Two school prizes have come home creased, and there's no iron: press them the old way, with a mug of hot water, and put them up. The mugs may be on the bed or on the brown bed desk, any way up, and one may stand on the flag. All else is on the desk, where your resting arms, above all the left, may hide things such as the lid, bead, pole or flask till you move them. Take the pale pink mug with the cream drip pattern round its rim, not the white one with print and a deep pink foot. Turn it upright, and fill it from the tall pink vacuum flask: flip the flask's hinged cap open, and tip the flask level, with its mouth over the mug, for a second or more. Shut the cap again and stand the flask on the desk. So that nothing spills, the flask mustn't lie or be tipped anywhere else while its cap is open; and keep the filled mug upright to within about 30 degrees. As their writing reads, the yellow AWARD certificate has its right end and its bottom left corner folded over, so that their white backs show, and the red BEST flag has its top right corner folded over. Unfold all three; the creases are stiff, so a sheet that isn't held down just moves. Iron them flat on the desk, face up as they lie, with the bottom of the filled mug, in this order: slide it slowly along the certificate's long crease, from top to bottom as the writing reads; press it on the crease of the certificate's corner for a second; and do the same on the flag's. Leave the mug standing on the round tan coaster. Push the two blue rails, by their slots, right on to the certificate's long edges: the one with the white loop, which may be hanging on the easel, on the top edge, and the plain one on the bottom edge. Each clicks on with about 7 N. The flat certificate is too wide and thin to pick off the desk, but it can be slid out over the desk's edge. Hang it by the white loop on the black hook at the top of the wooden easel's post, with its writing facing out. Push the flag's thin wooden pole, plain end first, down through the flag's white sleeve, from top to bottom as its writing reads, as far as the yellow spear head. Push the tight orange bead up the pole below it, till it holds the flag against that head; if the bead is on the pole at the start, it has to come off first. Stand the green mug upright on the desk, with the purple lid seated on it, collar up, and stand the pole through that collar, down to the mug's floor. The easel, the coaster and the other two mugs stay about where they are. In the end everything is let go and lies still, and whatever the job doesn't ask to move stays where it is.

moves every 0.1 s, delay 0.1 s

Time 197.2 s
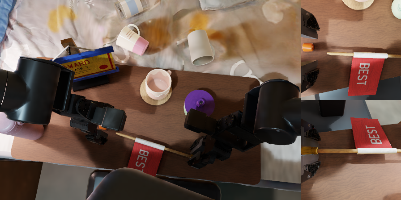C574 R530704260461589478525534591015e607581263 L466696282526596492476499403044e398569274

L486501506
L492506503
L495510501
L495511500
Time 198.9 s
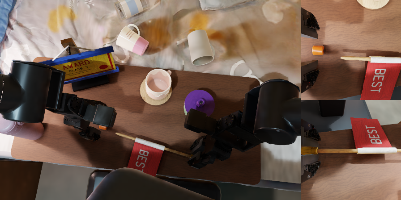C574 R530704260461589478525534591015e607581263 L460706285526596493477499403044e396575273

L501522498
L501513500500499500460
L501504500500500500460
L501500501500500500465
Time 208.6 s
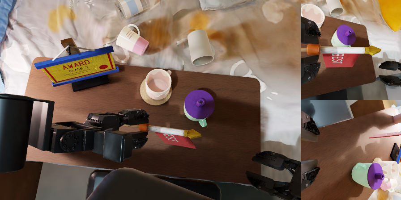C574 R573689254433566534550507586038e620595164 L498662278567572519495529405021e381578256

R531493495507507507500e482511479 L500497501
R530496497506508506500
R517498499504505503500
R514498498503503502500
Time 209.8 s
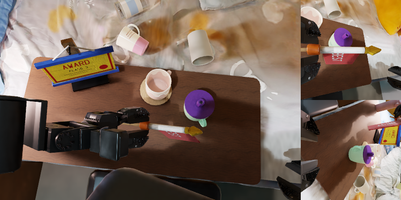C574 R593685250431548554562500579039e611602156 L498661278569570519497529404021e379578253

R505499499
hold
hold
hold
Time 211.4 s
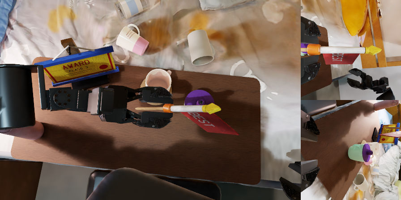C574 R594684250431547556563500578039e610603156 L514649287594535500494516401021e384583260

L520488512494505484490
L520488511494505483490
L521488512494505483490
L522490512493505484490
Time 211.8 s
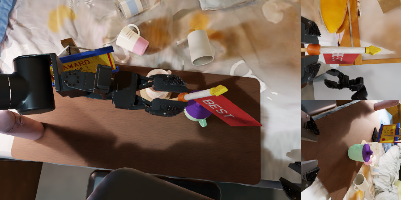C574 R594684250431547556563500578039e610603156 L521643292599514492491510401021e392590269

L522490512494505484490
L522497510495504486490
L521503508496503488490
L518504506496503491490
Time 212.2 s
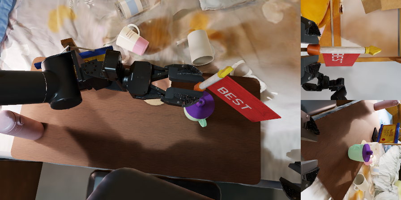C574 R594684250431547556563500578039e610603156 L530638297598491485485503401021e405602276

L510503504498501495490
L508503503499501496490
L508504502499501496490
L509504501498501497490
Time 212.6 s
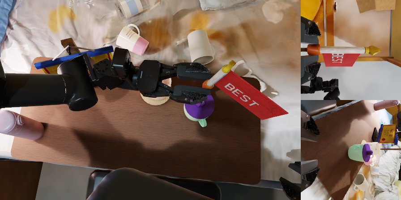C574 R594684250431547556563500578039e610603156 L536640299597480483483501402021e414610278

L507503502498501497490
L506502502499501497490
L506503501499501497490
L506503501499501497490
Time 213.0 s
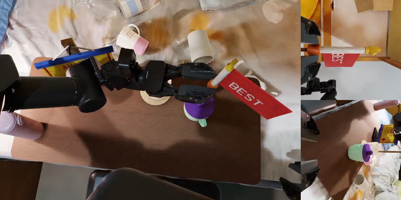C574 R594684250431547556563500578039e610603156 L539641299595476482481500402021e419614278

L505502501
L502501500
hold
hold
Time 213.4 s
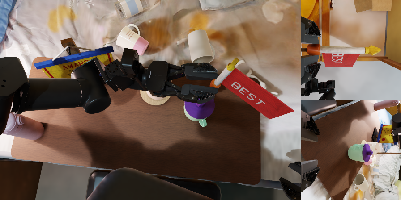C574 R594684250431547556563500578039e610603156 L540642300595474482481499402021e421617277

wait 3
L500504500
L500509499
L501512499
L501513499
L501513499
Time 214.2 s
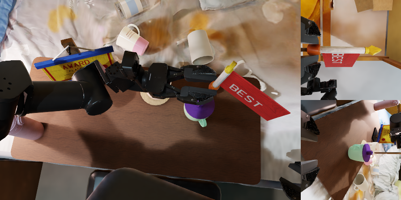C574 R594684250431547556563500578039e610603156 L540645299595474481481500402021e423619276

L501514499
L500515500500498500490
L500516500500496500490
L501517500500491500490
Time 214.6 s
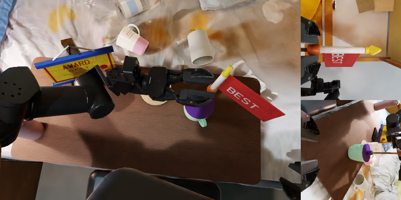C574 R594684250431547556563500578039e610603156 L540651300595474483483500402021e425623274

L501517500500487500490
L500518497499487500490
L499518497499488500490
L499518498500487500490
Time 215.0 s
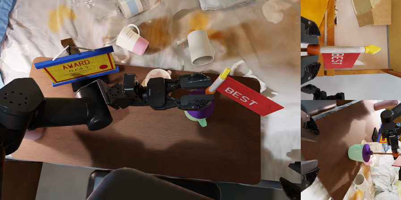C574 R594684250431547556563500578039e610603156 L541656300596473499499500400021e426627271

L500518498500487501490
L500518497499487501490
L500517498499487500490
L501517498500488500490
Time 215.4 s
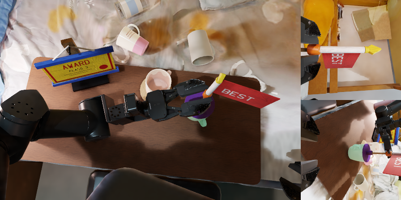C574 R594684250431547556563500578039e610603156 L540664301594474520521500402021e426633266

L501516499500489500490
L500510499500493500490
L500508499
L500508500
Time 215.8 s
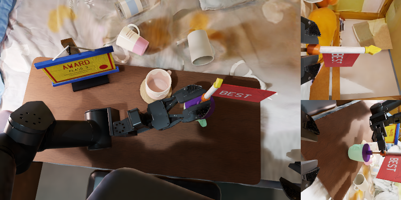C574 R594684250431547556563500578039e610603156 L540670300591474532533500406021e429637262

L501509499
L501505499
L501505500
L500506500
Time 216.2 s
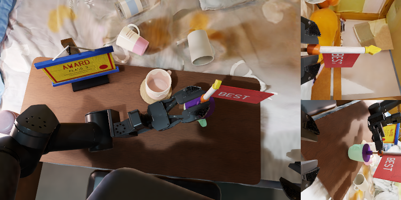C574 R594684250431547556563500578039e610603156 L540672300591474532534500406021e431639260

L500507500
L501506500
L501503500e502506493
Le500504494
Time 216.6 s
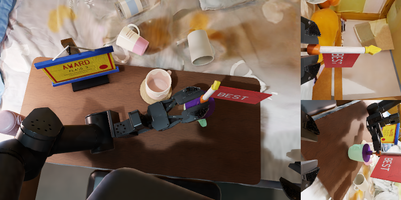C574 R594684250431547556563500578039e610603156 L540674300591474532533500406021e433641259

hold
hold
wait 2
L500502499
L500503499
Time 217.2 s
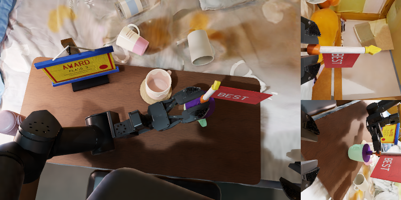C574 R594684250431547556563500578039e610603156 L540675300591474532534500406021e433642257

L500502500500499500524
L500499501500499499524
L501499501500500499520
L501500500500500500509
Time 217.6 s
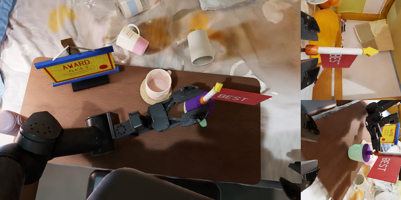C574 R594684250431547556563500578039e610603156 L540675300591474533534500406035e433642257

hold
hold
hold
hold
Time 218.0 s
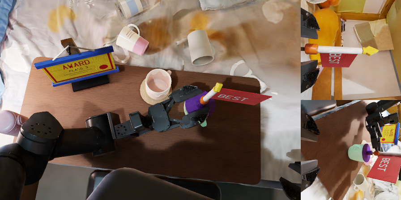C574 R594684250431547556563500578039e610603156 L540675300591474533534500406043e432642257

L487496494
L475492488
L472493487
L478493488
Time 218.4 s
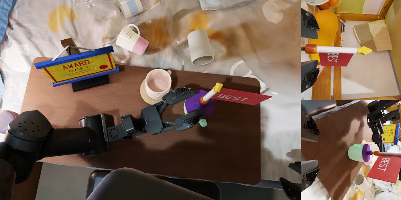C574 R594684250431547556563500578039e610603156 L535674298591474533534500406043e427640257

L483493490
L490496495
L492498496
L491497495e489499493
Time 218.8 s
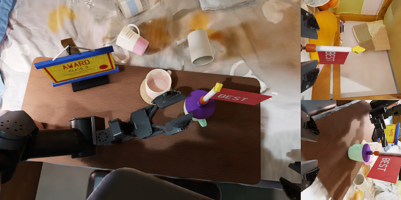C574 R594684250431547556563500578039e610603156 L528671294591474533534500406043e419637257

L491497495e489499493
L492497496
L494498496
L494499497
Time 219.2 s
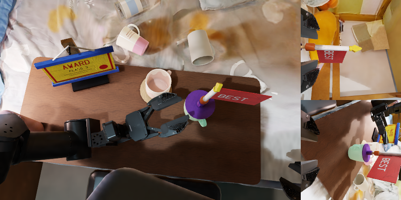C574 R594684250431547556563500578039e610603156 L525670293591474533534500406043e415637255

L494498497
L494497497
L496498498
hold
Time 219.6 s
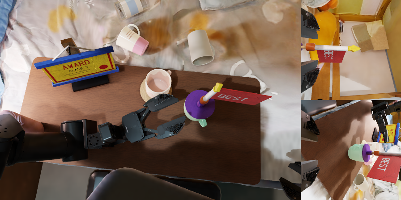C574 R594684250431547556563500578039e610603156 L522669292591474533534500406043e413636255

hold
hold
hold
hold
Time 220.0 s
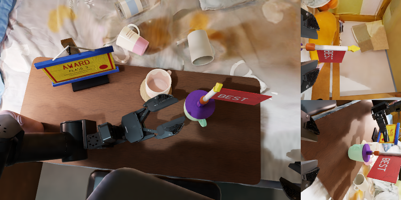C574 R594684250431547556563500578039e610603156 L522669292591474533534500406043e413636255

hold
hold
hold
hold
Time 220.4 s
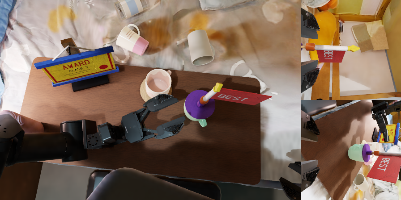C574 R594684250431547556563500578039e610603156 L522669291591474533534500406043e413636255

hold
hold
hold
hold
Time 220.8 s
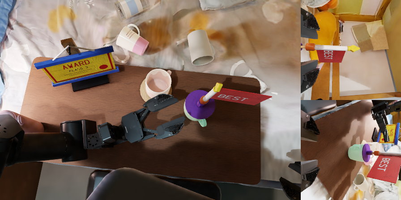C574 R594684250431547556563500578039e610603156 L522669291591474533534500406043e413636255

done
